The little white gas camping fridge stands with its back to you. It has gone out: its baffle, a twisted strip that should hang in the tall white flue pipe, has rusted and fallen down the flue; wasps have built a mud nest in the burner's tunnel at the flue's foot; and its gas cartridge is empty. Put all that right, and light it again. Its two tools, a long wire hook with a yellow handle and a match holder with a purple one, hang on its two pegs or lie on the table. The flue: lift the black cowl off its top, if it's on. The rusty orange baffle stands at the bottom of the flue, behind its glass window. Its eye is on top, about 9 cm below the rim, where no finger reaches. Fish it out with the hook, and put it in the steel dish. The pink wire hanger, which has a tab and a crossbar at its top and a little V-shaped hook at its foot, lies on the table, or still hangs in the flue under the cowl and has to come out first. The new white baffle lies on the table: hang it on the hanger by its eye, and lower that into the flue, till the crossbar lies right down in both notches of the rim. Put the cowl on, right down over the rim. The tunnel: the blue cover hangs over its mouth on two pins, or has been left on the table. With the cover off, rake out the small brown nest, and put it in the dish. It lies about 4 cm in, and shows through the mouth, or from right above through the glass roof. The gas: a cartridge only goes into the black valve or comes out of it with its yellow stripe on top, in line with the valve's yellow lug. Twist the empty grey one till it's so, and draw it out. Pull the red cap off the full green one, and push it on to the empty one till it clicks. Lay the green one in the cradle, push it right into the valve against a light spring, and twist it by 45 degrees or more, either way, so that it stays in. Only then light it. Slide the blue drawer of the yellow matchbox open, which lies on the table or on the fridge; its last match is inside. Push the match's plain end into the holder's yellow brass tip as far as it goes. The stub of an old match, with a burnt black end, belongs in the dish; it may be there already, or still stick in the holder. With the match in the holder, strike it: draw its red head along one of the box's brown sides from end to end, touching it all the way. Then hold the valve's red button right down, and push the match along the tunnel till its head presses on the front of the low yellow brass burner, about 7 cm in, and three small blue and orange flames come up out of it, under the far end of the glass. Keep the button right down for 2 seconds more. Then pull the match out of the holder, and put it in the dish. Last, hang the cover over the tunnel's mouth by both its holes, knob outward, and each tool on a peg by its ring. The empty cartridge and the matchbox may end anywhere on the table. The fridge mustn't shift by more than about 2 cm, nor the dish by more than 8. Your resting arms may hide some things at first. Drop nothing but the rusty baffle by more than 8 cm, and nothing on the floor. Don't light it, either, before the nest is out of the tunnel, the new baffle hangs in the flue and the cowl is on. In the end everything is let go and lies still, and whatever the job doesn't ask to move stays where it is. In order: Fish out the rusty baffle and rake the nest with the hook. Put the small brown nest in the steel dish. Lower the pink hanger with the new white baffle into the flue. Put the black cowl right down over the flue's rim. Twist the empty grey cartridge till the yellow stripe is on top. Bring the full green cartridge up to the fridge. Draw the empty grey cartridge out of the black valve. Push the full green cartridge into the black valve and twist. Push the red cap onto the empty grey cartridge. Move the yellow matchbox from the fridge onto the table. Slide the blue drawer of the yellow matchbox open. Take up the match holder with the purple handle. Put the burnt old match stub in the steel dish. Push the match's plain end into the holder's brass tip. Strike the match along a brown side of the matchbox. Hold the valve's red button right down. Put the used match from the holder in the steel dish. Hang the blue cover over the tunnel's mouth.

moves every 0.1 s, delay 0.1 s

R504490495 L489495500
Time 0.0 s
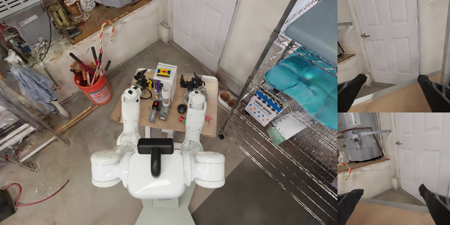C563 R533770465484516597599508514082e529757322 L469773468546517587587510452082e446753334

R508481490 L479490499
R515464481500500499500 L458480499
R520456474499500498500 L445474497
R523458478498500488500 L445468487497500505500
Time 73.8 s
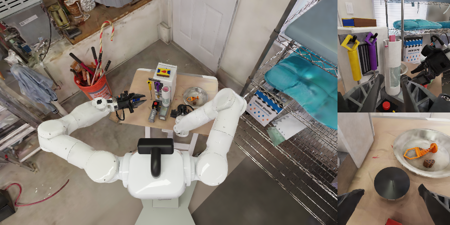C563 R522791406505568573600500492080e563682355 L463753404593518532533500405031e374698325

R501519516
R500514509e502517501
R499507504500500500460e504510499
R502504501500501500460
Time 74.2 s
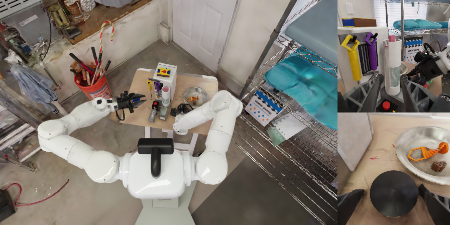C563 R521797412505566575600500493074e562688357 L463753404593518532533500405031e374698325

R501501500500500500460
R501500500500500500460
R501500500500500500460
R500501500500500500460
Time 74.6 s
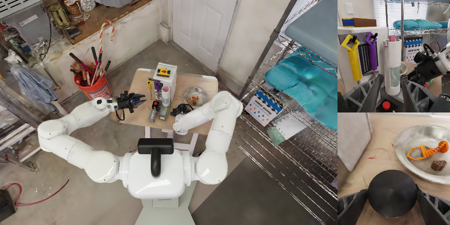C563 R522798412506566575600500492061e563689356 L463753404593518532533500405031e374698325

R500501500
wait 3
R500489500
R499477500
R496454502500498500490
R493438503500495501490
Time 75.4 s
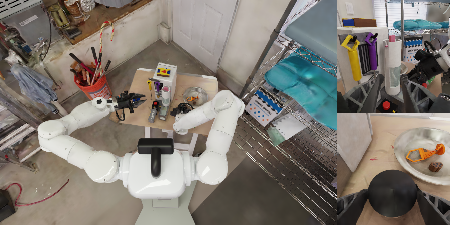C563 R521793410505568573600499493061e565684355 L463753404593518532533500405031e374698325

R492426504502494501490e531456474
R493423504502494501490e534460468
R495423503502494501490
R495423504502494501490
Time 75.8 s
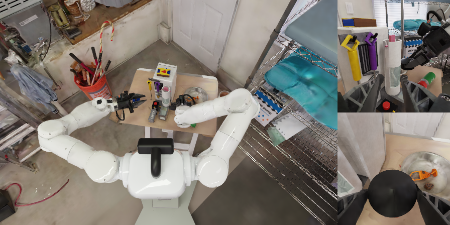C563 R518769409499569572600499503061e574669346 L463753404593518532533500405031e374698325

R490424505503493502490
R488426505503493502490e523481467
R478440508502492501490e511489482
R469455511501491501490
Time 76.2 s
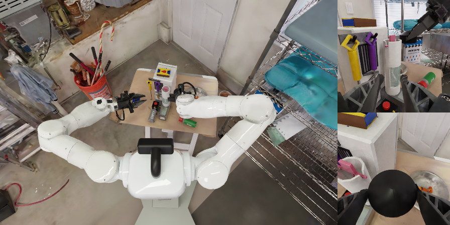C563 R512742410490569571599499515061e581659335 L463753404593518532533500405031e374698325

R461474513500490500490
R457484515500491500490
R466498511500495500490
R476507508
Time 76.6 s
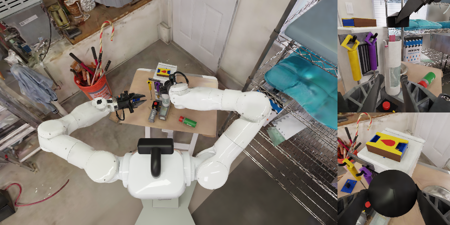C563 R498732415481569570597500526061e576656337 L463753404593518532533500405031e374698325

R487508503e491507511
R494503501e498505505
hold
hold
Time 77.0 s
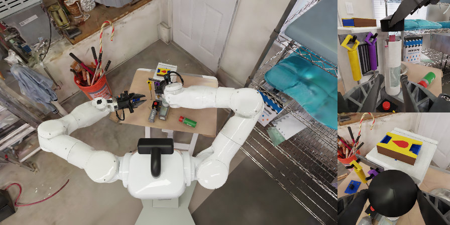C563 R493735417480569569596500527061e572657341 L463753404593518532533500405031e374698325

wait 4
R501503500
R502508499
R501512498
R499514497
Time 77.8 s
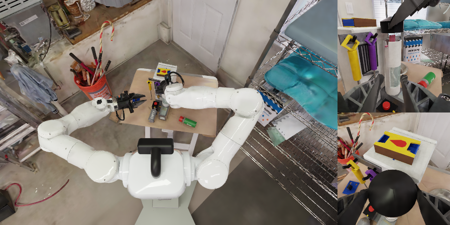C563 R494736417481569570596500527061e572658341 L463753404593518532533500405031e374698325

R498514497
R498514497
R498513497
R498511498
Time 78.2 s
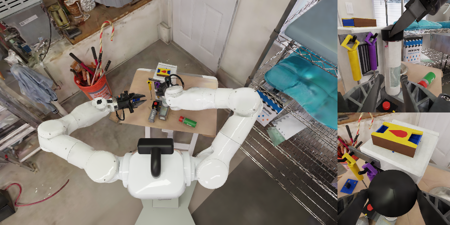C563 R494740417481569570596500527061e572660343 L463753404593518532533500405031e374698325

R498508497
R499504498
R499502498
R499502498
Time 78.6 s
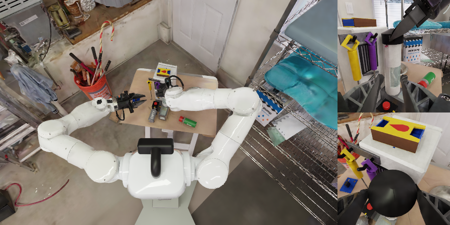C563 R494742417481569570596500527061e572661343 L463753404593518532533500405031e374698325

R499502498
R499502498
R499502498
R499501498
R499501499
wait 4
R500500498
R500499498
R500499498499500500519
R500499499499500500519
